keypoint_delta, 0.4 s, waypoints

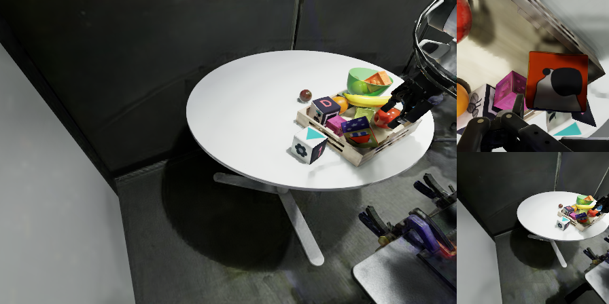R 430 440 532, -46 88 5, -28 -10 -95, 88. Camera 571, -5 71 70, 100 8 0

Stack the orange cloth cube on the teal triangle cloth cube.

R493505512492496501496498500
